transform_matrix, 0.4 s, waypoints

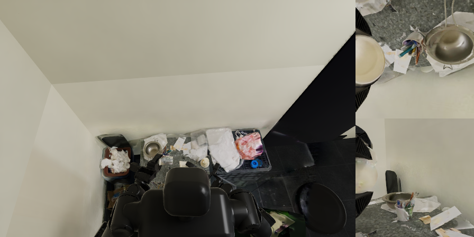R 355 -50 175, 62 77 -12, -7 -10 -99, 48. L 384 129 208, 66 -40 -64, 65 -13 75, 71. Camera -82 38 1495, 52 -2 -85, -3 -100 1
right matrix: 0.778 -0.067 0.624 0.355 -0.628 -0.104 0.771 -0.050 0.013 -0.992 -0.123 0.175; gripper: 0.048
left matrix: 0.379 0.648 0.661 0.384 0.909 -0.127 -0.398 0.129 -0.174 0.751 -0.637 0.208; gripper: 0.071

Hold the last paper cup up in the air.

right matrix: 0.795 -0.005 0.607 0.299 -0.517 -0.531 0.672 -0.099 0.319 -0.847 -0.425 0.157; gripper: 0.041
left matrix: 0.380 0.647 0.661 0.384 0.908 -0.127 -0.398 0.129 -0.174 0.752 -0.636 0.208; gripper: 0.064
